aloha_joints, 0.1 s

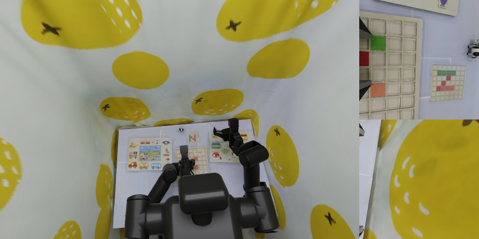R joints 0 -13 -6 -142 -34 83 -12, 456 -213 220, 80 15 -58, 17 -99 -3, 107. L joints 4 14 -34 -121 78 51 80, 287 14 53, 40 -9 -91, 0 -100 10, 59. Camera 51 57 1249, 41 -1 -91, -7 -100 -2
[0.078, 0.249, -0.599, -2.120, 1.360, 0.896, 1.403, 0.55, -0.005, -0.226, -0.112, -2.480, -0.586, 1.444, -0.214, 1.00]

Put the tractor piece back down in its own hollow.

[0.093, 0.268, -0.579, -2.139, 1.358, 0.876, 1.399, 0.56, -0.005, -0.226, -0.112, -2.480, -0.586, 1.444, -0.214, 1.00]
